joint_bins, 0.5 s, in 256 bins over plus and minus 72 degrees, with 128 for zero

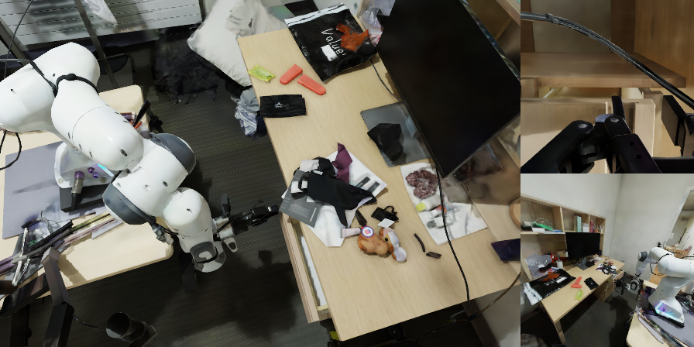R joints -58 88 5 -99 120 92 -97, 487 -251 -116, 100 6 -2, 2 -1 100, 35. Camera 308 -645 1024, 14 43 -89, 95 -30 0

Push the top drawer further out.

127 128 128 128 128 129 128 103
